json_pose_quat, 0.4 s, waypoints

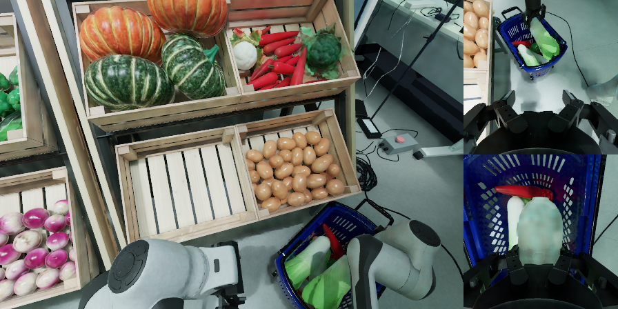R 636 -328 405, -2 3 -100, -55 -83 -2, 59. L 415 58 628, 24 -49 -84, -90 -44 0, 85. Camera 322 66 1246, 59 18 -79, 33 -94 3
{"right": {"position": [0.636, -0.328, 0.405], "rotation": [0.013, -0.957, 0.290, 0.014], "gripper": 0.059}, "left": {"position": [0.415, 0.058, 0.628], "rotation": [0.149, 0.814, -0.507, 0.242], "gripper": 0.085}}

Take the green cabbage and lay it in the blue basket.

{"right": {"position": [0.659, -0.349, 0.346], "rotation": [0.012, -0.963, 0.270, 0.019], "gripper": 0.020}, "left": {"position": [0.408, 0.066, 0.624], "rotation": [0.140, 0.814, -0.519, 0.220]}}
